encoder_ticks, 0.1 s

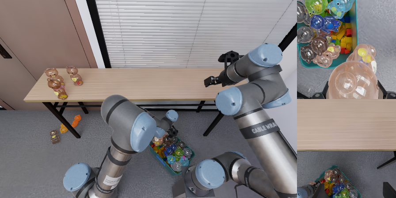R joints -72 -53 -111 -78 82 15, 371 -371 1072, 48 1 -88, 1 -100 0, 88. L joints -133 -127 -110 -33 99 99, 352 -135 553, 9 13 -99, -61 79 5, 68. Camera -127 -4 1559, 64 -3 -77, -2 -100 2
1224,1444,787,1155,2983,2216,88,539,598,792,1668,3173,3180,68

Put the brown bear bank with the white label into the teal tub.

1224,1444,787,1155,2983,2216,88,493,447,885,1714,3169,3147,28
